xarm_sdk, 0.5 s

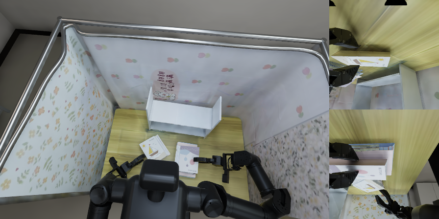R 216 -240 75, 5 83 -56, 4 56 83, 27. L 203 122 55, 59 -63 -51, 35 -37 86, 46. Camera 33 -16 1280, 41 2 -91, 9 -100 2
right.set_servo_cartesian([215.9, -239.9, 74.7, 124.1, -0.2, 176.6])
right.set_gripper_position(215)
left.set_servo_cartesian([202.5, 122.3, 55.3, 120.7, 0.3, 43.4])
left.set_gripper_position(359)

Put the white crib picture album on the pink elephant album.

right.set_servo_cartesian([215.8, -239.8, 74.7, 124.0, -0.2, 176.5])
right.set_gripper_position(0)
left.set_servo_cartesian([205.9, 124.8, 54.0, 120.7, 0.0, 44.0])
left.set_gripper_position(358)
